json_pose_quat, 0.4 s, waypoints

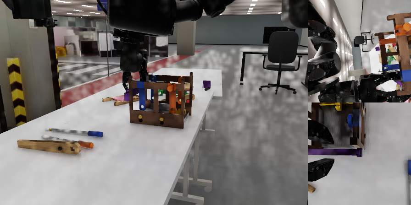R 508 -50 102, -1 -1 -100, 100 -3 -1, 34. L 385 41 324, -9 -99 -13, 99 -10 10, 37. Camera 174 842 318, 27 -92 -27, -96 -28 0
{"right": {"position": [0.508, -0.050, 0.102], "rotation": [0.002, 0.719, 0.695, -0.008], "gripper": 0.034}, "left": {"position": [0.385, 0.041, 0.324], "rotation": [0.469, 0.579, 0.477, -0.466], "gripper": 0.037}}

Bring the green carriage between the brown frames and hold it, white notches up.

{"right": {"position": [0.506, -0.068, 0.207], "rotation": [-0.003, 0.702, 0.712, -0.001]}}
